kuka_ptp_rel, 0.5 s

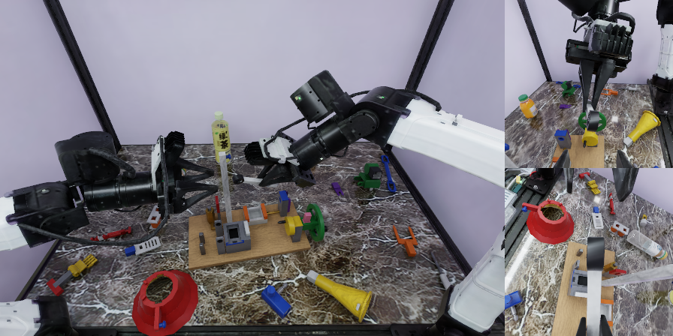R joints 53 94 98 -54 -25 -53, 213 -26 290, 4 73 -68, 92 25 32, 9. L joints -52 58 48 3 20 10, 176 76 324, 29 -95 -13, -95 -28 -11, 37. Camera -171 -6 653, 76 1 -65, 0 -100 -1

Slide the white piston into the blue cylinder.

R: PTP_REL {A1 -0.02, A2 -0.02, A3 -0.22, A4 -0.16, A5 0.14, A6 -0.04}
R: GRIP(0.0)
L: PTP_REL {A1 0.97, A2 5.81, A3 13.61, A4 -18.17, A5 1.54, A6 -14.88}
L: GRIP(37.1)
